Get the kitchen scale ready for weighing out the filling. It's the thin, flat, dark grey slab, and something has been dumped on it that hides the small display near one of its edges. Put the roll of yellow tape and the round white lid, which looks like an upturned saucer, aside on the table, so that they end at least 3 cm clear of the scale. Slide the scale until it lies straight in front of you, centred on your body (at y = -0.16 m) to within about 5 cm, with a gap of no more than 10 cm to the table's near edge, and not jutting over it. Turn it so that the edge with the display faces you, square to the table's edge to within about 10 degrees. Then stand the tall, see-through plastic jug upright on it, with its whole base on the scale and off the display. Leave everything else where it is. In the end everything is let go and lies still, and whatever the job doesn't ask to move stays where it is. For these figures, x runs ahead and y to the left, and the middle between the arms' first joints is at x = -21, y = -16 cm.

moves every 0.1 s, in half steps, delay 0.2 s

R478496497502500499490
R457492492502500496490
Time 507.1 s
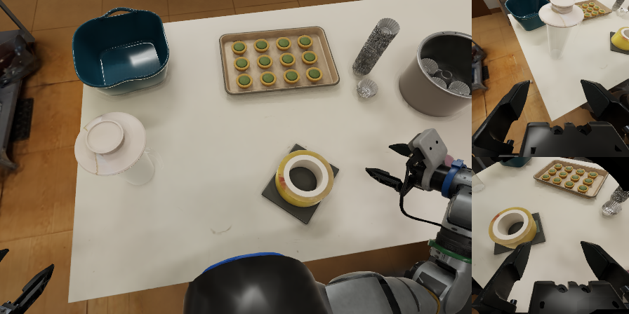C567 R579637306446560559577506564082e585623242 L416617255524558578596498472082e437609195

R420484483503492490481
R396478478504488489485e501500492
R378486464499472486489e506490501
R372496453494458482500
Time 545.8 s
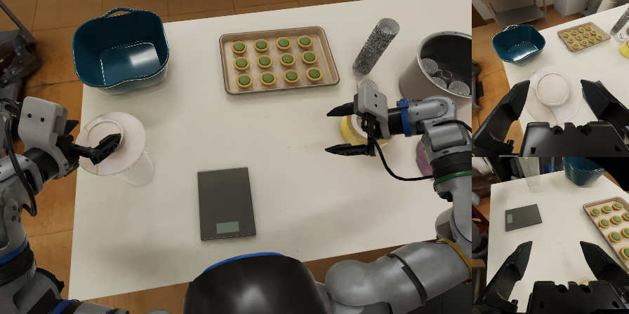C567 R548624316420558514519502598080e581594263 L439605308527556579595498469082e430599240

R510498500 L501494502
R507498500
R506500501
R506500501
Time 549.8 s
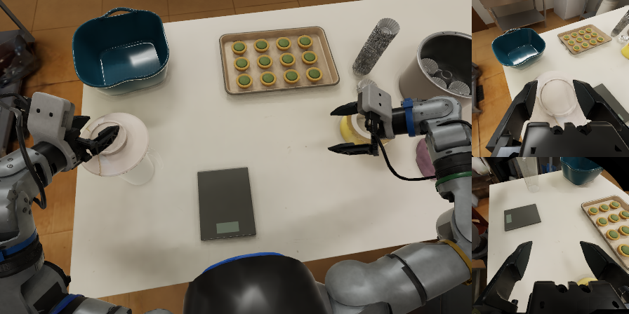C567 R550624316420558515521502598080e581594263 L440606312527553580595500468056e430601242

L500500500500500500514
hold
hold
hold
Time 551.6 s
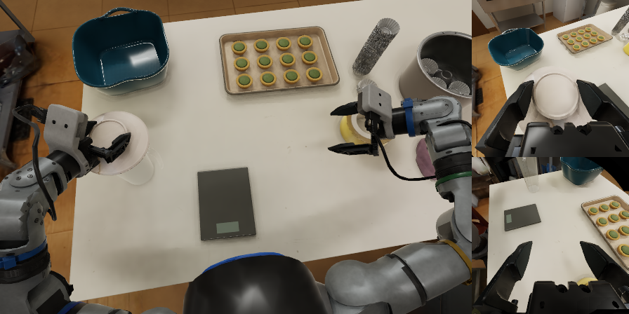C567 R550624316420558515521502598080e581594263 L442612313528550582594501467069e429606239

L495524494490498500490
L495524494490498500490
L496524495490498500490
L494524495490498500490
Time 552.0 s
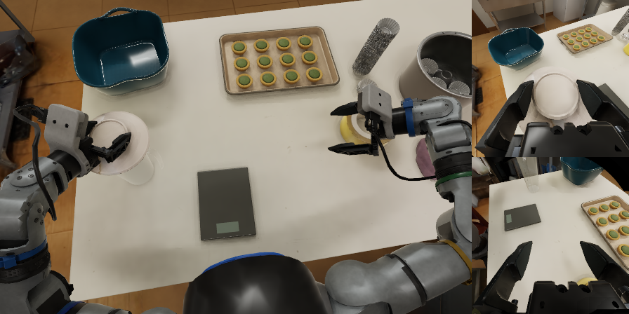C567 R550624316420558515521502598080e581594263 L442612313528551582594501467069e429605239

L495524494490498500490
L495522494491498502490
L494522495491496502490
L494524495491496502490
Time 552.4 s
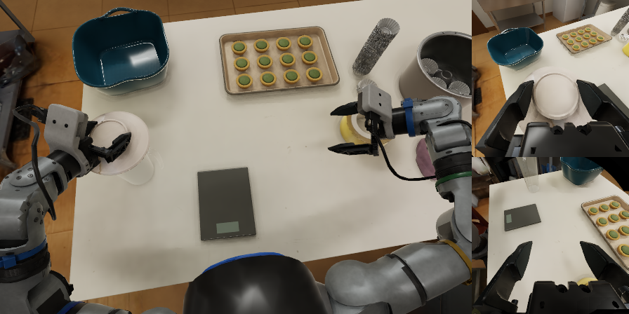C567 R550624316420558515521502598080e581594263 L442612313528551582594500467069e429605239

L494524495490496500490
L495524494490498500490
L494524495490498500490
L495524494491498502490
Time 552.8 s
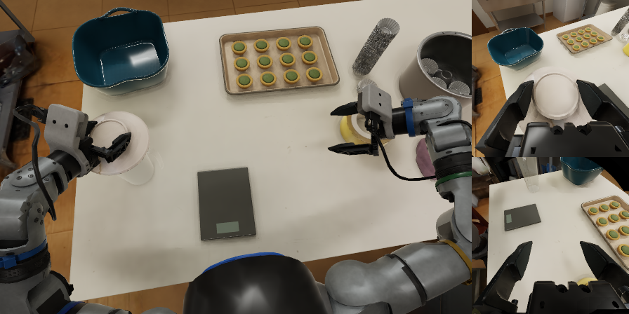C567 R550624316420558515521502598080e581594263 L442612313528550582594500467069e429606239

L494522495491496502514
L494522495491496502514
L495522494490498500510
L499516496493500500500
L499514496494500499500
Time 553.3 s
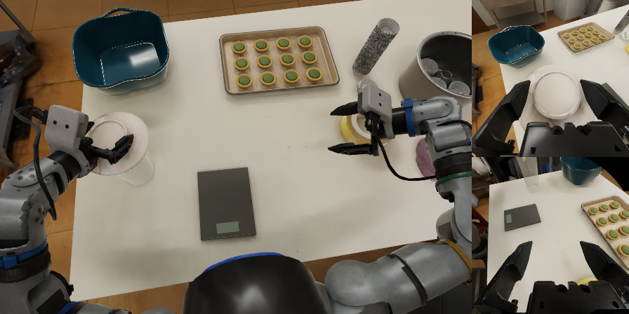C567 R550624316420558515521502598080e581594263 L442613312527552581595500468081e429606239

L496512498
L496510498
L495512496
L495510496
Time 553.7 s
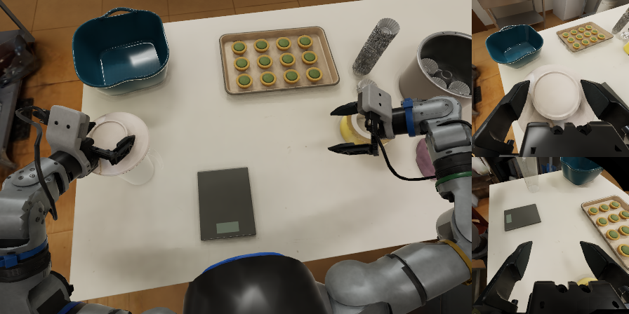C567 R550624316420558515521502598080e581594263 L442614312528552581594500467081e429606239

L495510496
L495510496494496502500
L495510496494496502500
L495512496494498502500
L498512497
L496510498
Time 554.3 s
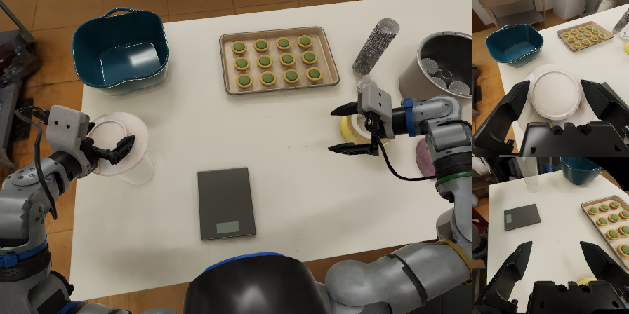C567 R550624316420558515521502598080e581594263 L442614312528552581595500468082e429606239

L493508498
L495508496
L495508496
L495508496
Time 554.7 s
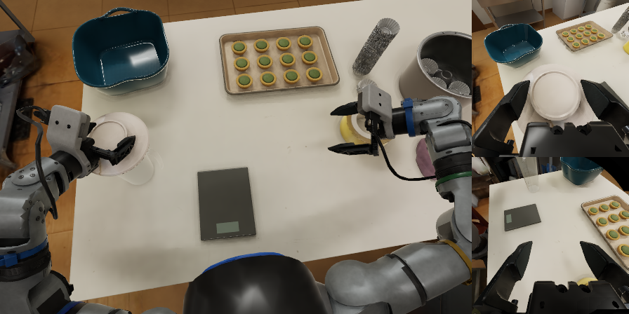C567 R550624316420558515521502598080e581594263 L442614312528553580594499467082e429606239

L493510498
L493516498
L492522496
L492520496
L492518496496496501500
L492518496494496502500
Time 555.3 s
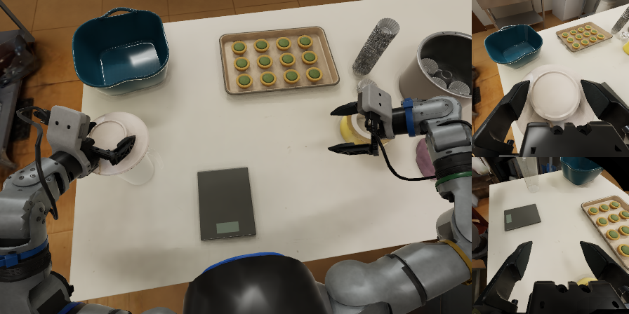C567 R550624316420558515521502598080e581594263 L442614312529551581594500466082e429606239

L492518496494496502500
L491518494492496503500
L491518494491496502500
L491518494491496502500
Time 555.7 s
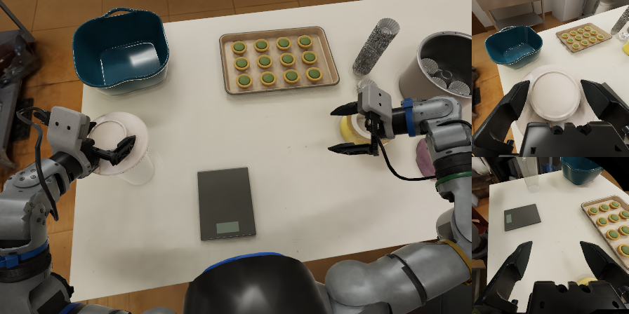C567 R550624316420558515521502598080e581594263 L442614312529551581594500466082e429606239

L491518494493496500500
L492518496494496502500
L492518496494496502500
L491518494492494503500
L491518494492494503500
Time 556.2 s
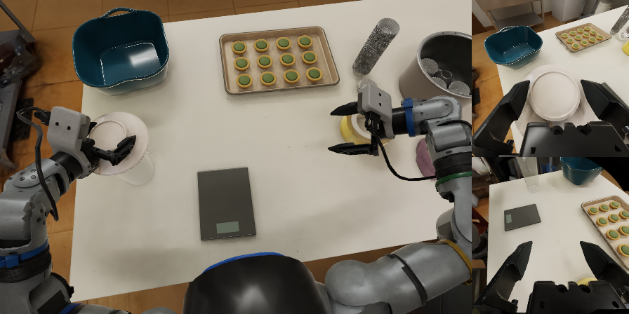C567 R550624316420558515521502598079e581594263 L442614312529551581594500466082e429606239

L491518494491496502500
L491518494493496500500
L491518494493496500500
L491516494494496502500
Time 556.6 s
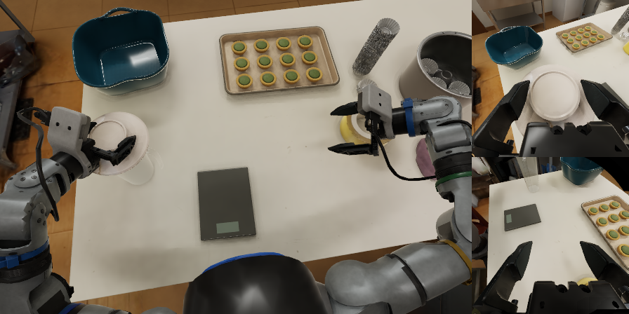C567 R550624316420558515521502598079e581594263 L442614312529551581594500466082e429606239

L491516494492496503500
L491518494492496503500
L491518494492496503474
L491516494492496503474
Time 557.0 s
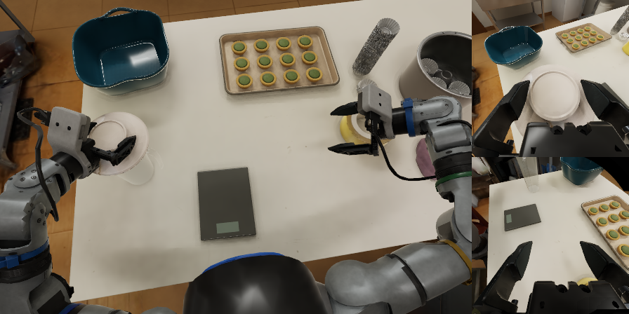C567 R550624316420558515521502598079e581594263 L442614312529551581594500466082e429606239

L489518496491494502479
L489518496491494502480
L489518496492494503480
L489518496492494503490
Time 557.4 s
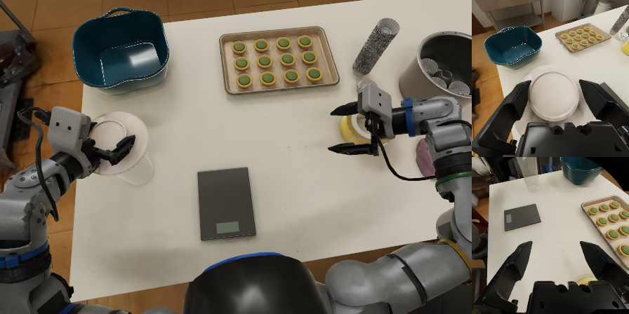C567 R550624316420558515521502598079e581594263 L443614312529551581594500466076e429606239

L489520496492496503490
L489520496491494502490
L489520496491494502490
L489520496492496503490
L491520494491496502490
L489520496491496502490
L489520496491494502490
L489520496492494503490
L491520494492494503490
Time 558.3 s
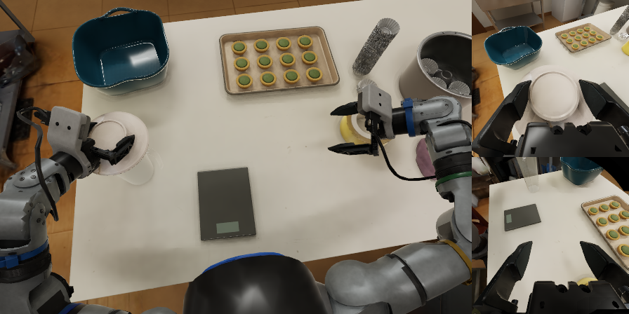C567 R550624316420558515521502598079e581594263 L442614312530551581594500466076e429606239

L489520496492494503490
L489520496491496502490
L489520496491496502490
L489520496491496502514
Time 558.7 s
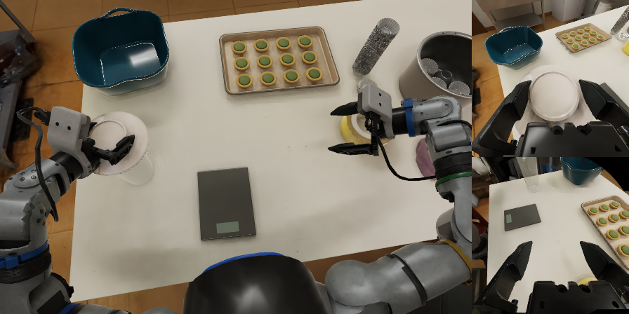C567 R550624316420558515521502598079e581594263 L442614312529551581594500466076e429606239

L491520494492494503507
L491520494492494503505
L494518495491496502500
L494518495493496500500
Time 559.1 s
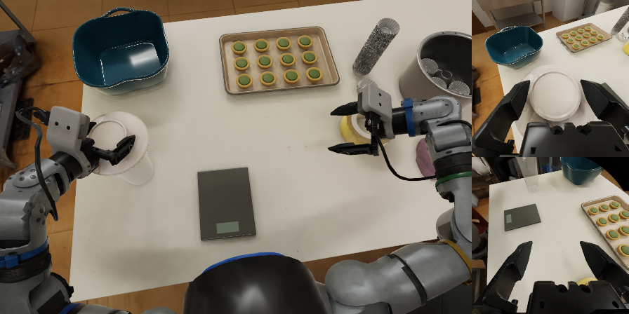C567 R550624316420558515521502598079e581594263 L442614313528551582594500467082e429606239

L494520495493498500500
L495500496493498500500
L495482496491498502500
L495480494490510503500
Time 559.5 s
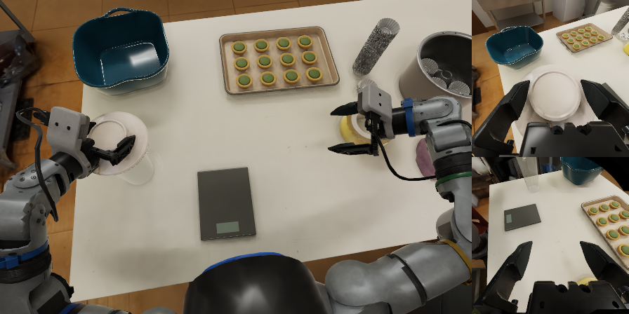C567 R550624316420558515521502598079e581594263 L442614312529551581594500467082e429605239

L500480497494526505500
L503480500496546508500
L501484502496558511500
L497492500494558512500
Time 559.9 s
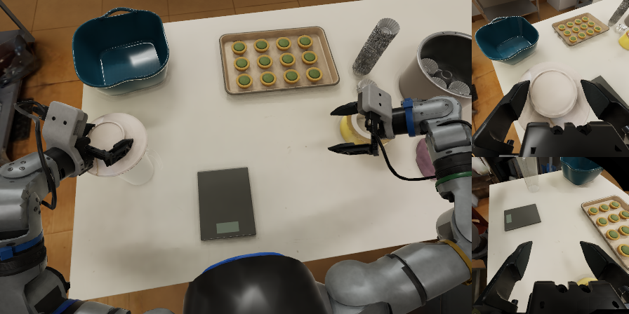C567 R550624316420558515521502598079e581594263 L442613311537559571589497455082e431601242

L499496498494556512500
L498500497497542510500
L498502497500530507500
L500508497504518505500
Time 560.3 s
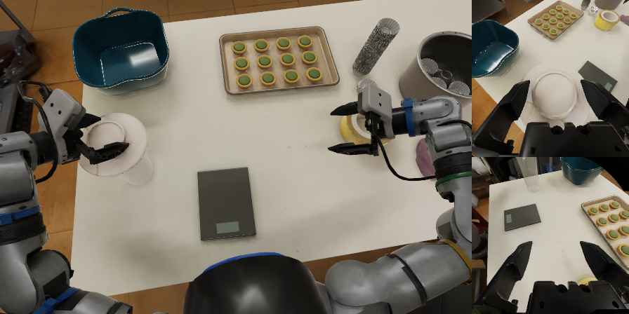C567 R550624316420558515521502598079e581594263 L442613311555565553571497430082e433598247

L504508502507512502500
L507500502507508502500
L508494501506504501500
L507494500
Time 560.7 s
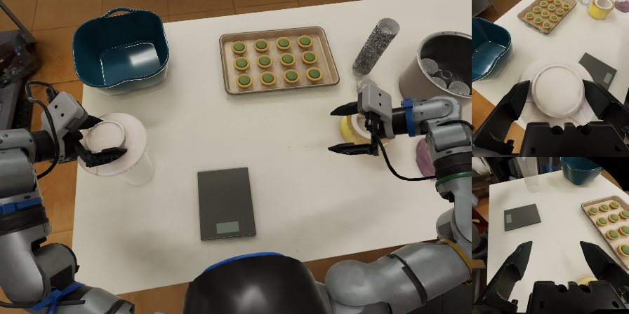C567 R550624316420558515521502598079e581594263 L441616311556566549567498426082e434598249

L508494501504504499500
L507492502504504499500
L507492502504504499500
L506494501
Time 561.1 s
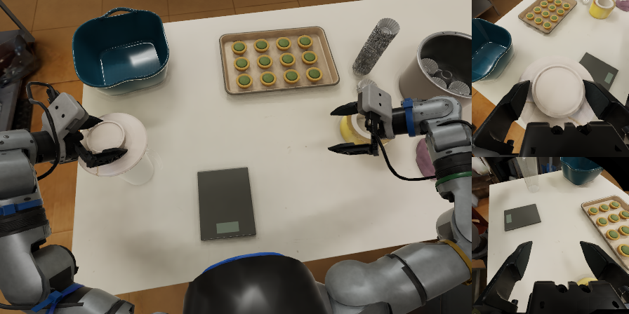C567 R550624316420558515521502598079e581594263 L441616311556566550568499426082e433599249

L506494501
L506494501
L503494500
L501494502
L500494500
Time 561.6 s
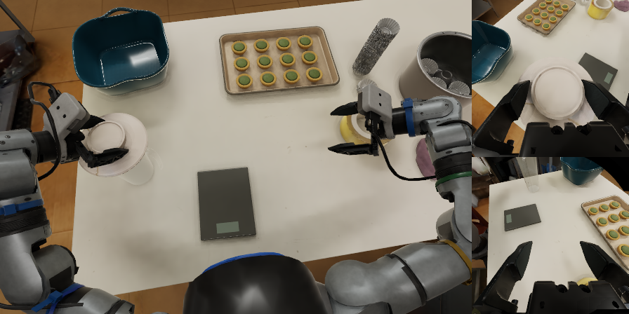C567 R550624316420558515521502598079e581594263 L442616311557566549566499425082e433599249

L500496500
hold
hold
hold
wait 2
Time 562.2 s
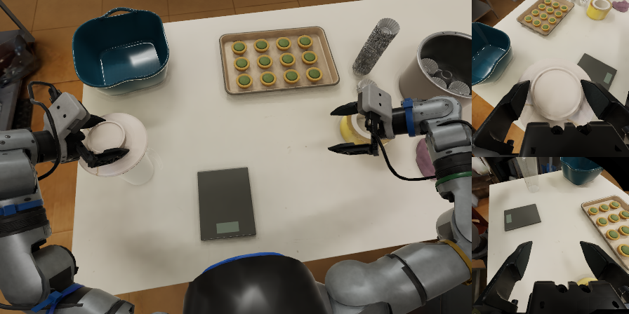C567 R550624316420558515521502598079e581594263 L442616311557565550566499425082e433599248

hold
L500500500500500500474
L500500500500500500474
L500500500500500500486
L500500500500500500488
L500500500500500500488
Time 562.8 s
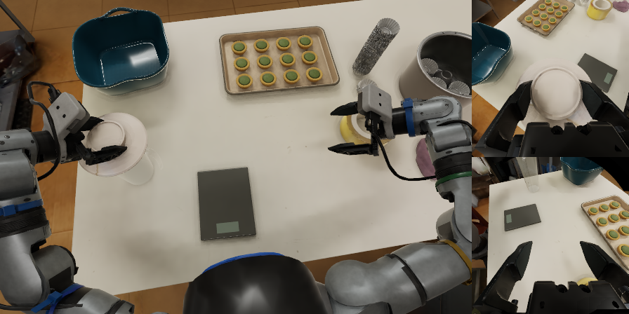C567 R550624316420558515521502598079e581594263 L442616311557565550566499425069e433598248

L500500500500500500488
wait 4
L498488501500490500490
L498478501500480500490
L500464503500470500490
L501458502499466498490
L501462502499468498490
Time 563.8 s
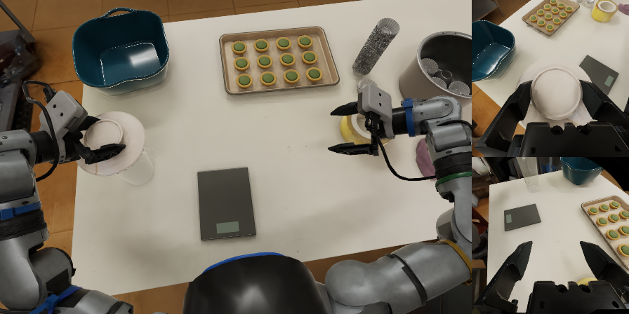C567 R550624316420558515521502598079e581594263 L442613311551566555573500432069e433597247

L500470500499472498490
L500484500500484500490
L500492500500492500490
hold
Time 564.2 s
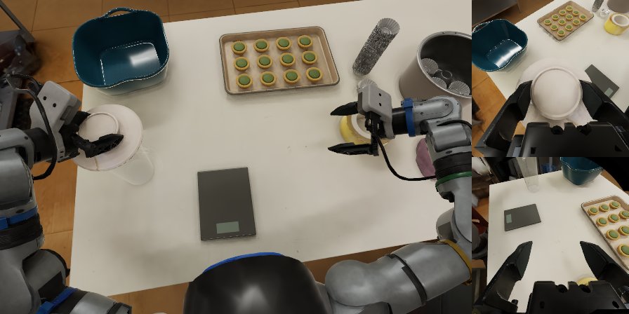C567 R550624316420558515521502598079e581594263 L442607311542566563584499445069e433595246

hold
hold
L501496502
hold
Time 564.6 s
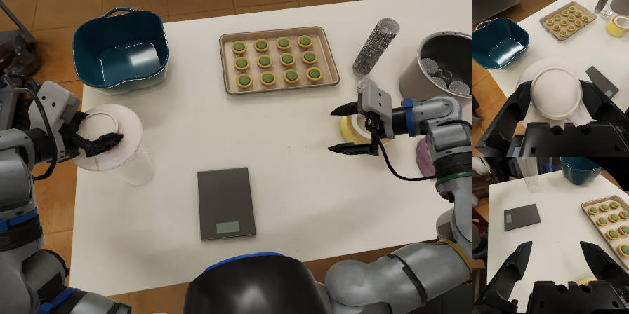C567 R550624316420558515521502598079e581594263 L442607311541566563584499446069e433594246

hold
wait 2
L519502516
L538502531500498500490
L563504550500494500490
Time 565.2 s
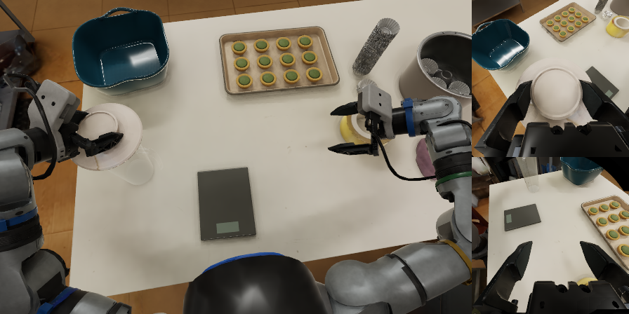C567 R550624316420558515521502598079e581594263 L442606312540566564585500447069e434594248

L573506560500490500490
L580506567499488498490
L579508568499486498490
L574522565499486498490
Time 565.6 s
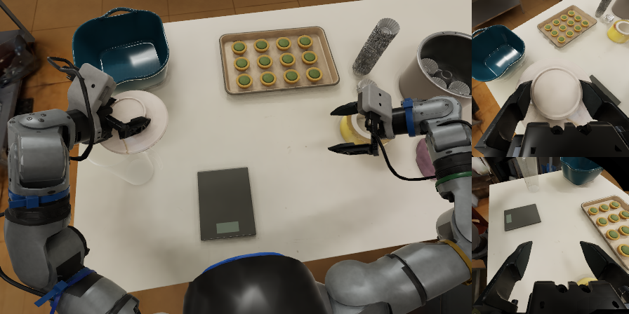C567 R550624316420558515521502598079e581594263 L457608322539566564585500448069e441595257

L567536562500484500490
L552552553501482502490
L545570544500482503490
L532580533501482502490
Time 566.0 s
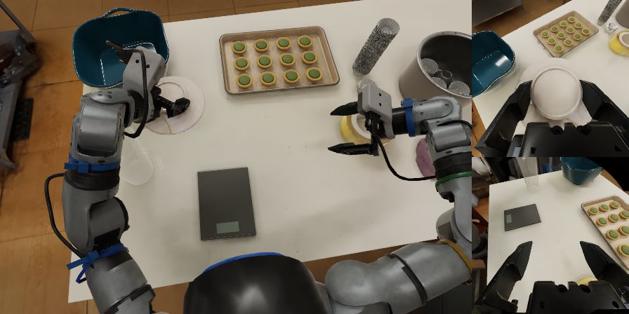C567 R550624316420558515521502598079e581594263 L473614333536566566588499453069e451600267

L532582529503484500490
L528580527504486502490
L532578529507488502490
L530580527506486505490
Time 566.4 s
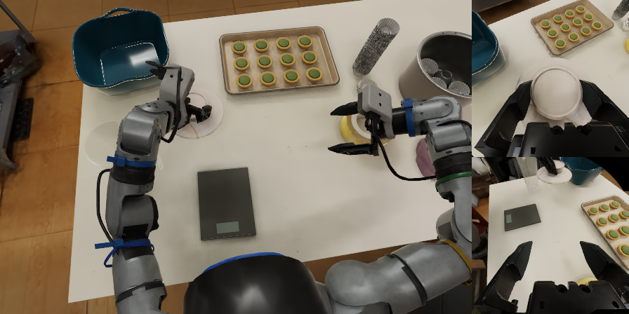C567 R550624316420558515521502598079e581594263 L480631338531568567592497461069e459611270

L530584527505486504490
L530582527505488504490
L529584528505488504490
L521568522506490505490
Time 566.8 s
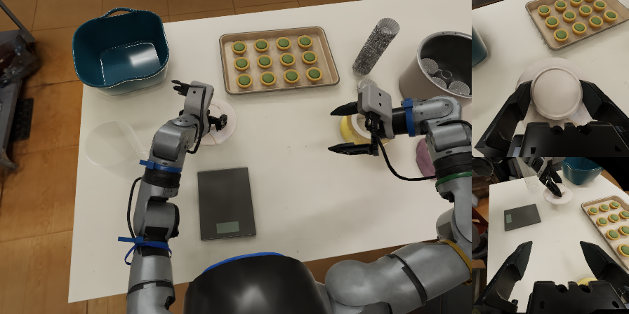C567 R550624316420558515521502598079e581594263 L487647341526567569595497468069e466619270

L513554518505494506490
L503536510505496506490
L502528506504500505490
L502510506506502505514
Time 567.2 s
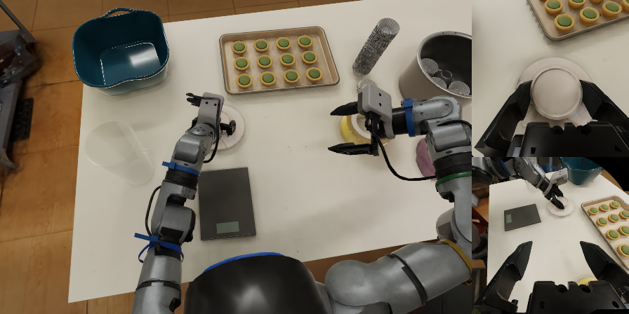C567 R550624316420558515521502598079e581594263 L490659344521567571596497474069e471622270

L501508502502504506513
L503506498501504504509
L503504498
L505502496
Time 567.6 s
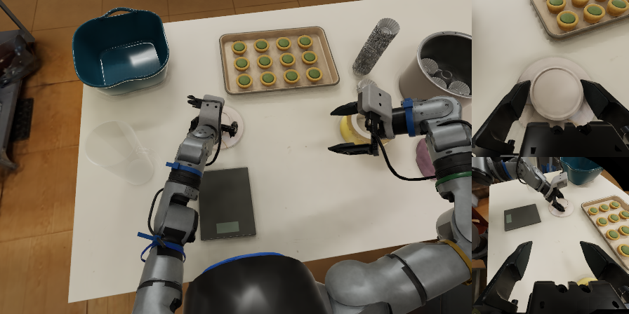C567 R550624316420558515521502598079e581594263 L490659345521565573597498474081e472623270

L503504498
L503504498
hold
hold
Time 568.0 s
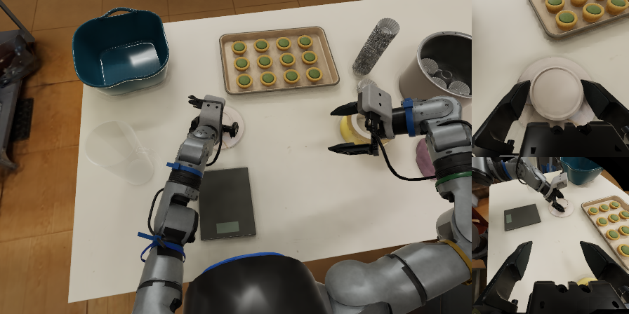C567 R550624316420558515521502598079e581594263 L490660345521565573596500473081e472623270

hold
hold
L499476498
L499450498
L492416496500500503500
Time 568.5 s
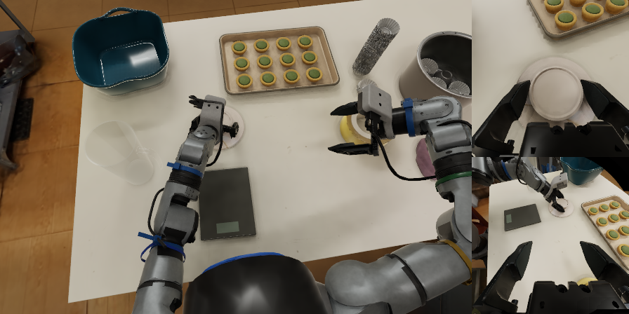C567 R550624316420558515521502598079e581594263 L490659344521566572596500472081e471622270

L488392497502502503500
L462380483501510512485
L443380470500516520485
L430380460501520524481
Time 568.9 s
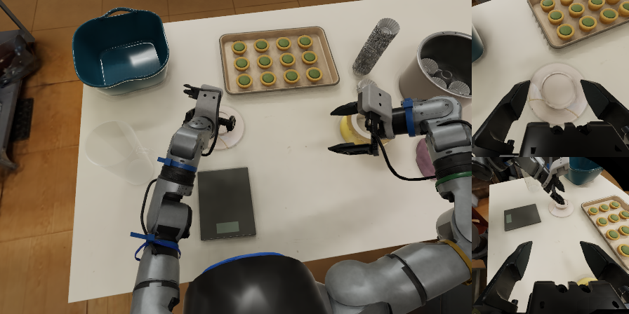C567 R550624316420558515521502598079e581594263 L486645343519568571596504471075e467617271

L437386452500522523489
L430396447499520518488
L426404445498518514493
L420414440498516507495
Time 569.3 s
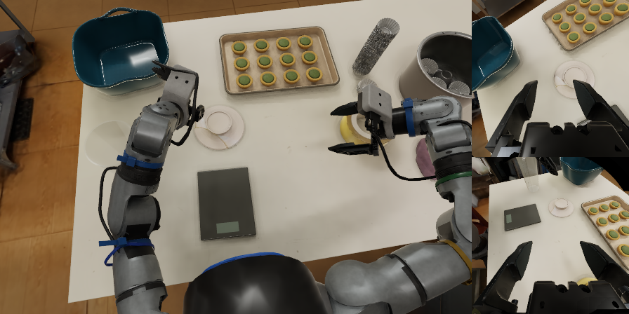C567 R550624316420558515521502598079e581594263 L470624336515570569591519462054e455605268

L416422438498516501500
L410436437500516490500
L406446438502514483500
L403480450504512465500
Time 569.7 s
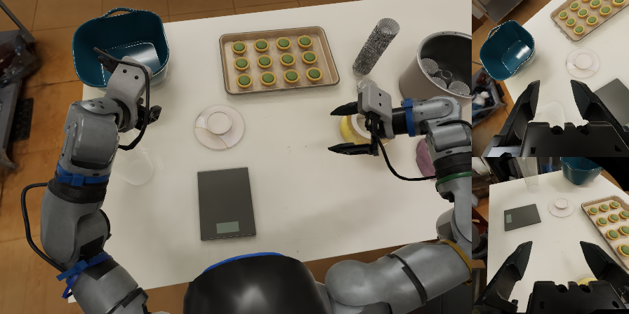C567 R550624316420558515521502598079e581594263 L452610324518572567588520456049e442594259

L398506464507508450500
L421520482508506451500
L444516492510502457500
L473500500511502474500
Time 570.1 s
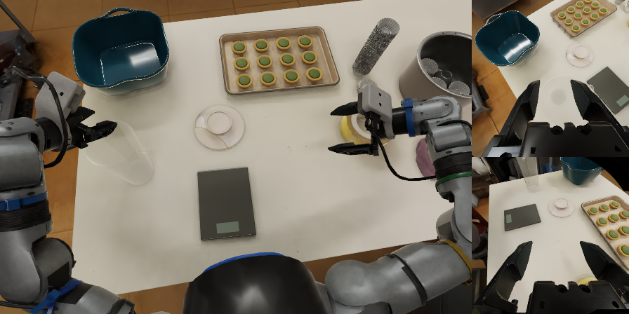C567 R550624316420558515521502598079e581594263 L434613316536567565589497454049e435594250

L488492504510500487500
L498486504509500496500
L500486503508500497500
L500486503508500497500
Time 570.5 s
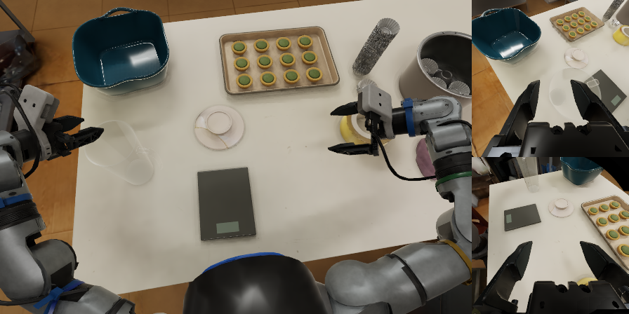C567 R550624316420558515521502598079e581594263 L431615316543562566587490452049e435596250

L497486502508500497500
L498488501
L498494501
hold
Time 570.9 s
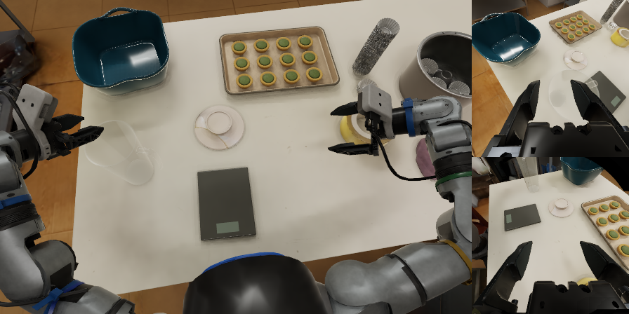C567 R550624316420558515521502598079e581594263 L431613316544560567587490452049e435596250

hold
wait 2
L503522510
L504542519497500500500
L504550519
